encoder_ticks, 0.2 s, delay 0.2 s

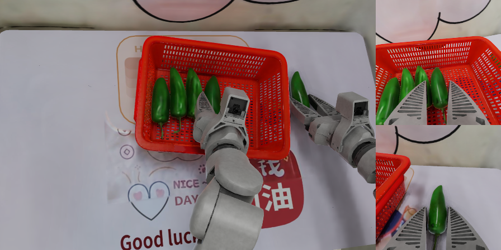R joints -82 -13 13 -121 9 -66 10, 536 -351 27, 70 0 -71, 0 -100 0, 48. L joints 67 -17 30 -106 2 73 15, 551 -109 67, 64 -24 -73, -35 -94 0, 51. Camera 328 129 799, 23 -21 -95, -17 -97 18
1110,1895,2197,668,2156,1297,2158,48,2808,1856,2387,841,2075,2880,2222,51

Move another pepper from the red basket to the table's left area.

1089,1901,2206,640,2157,1308,2159,49,2811,1857,2395,850,2033,2867,2268,51
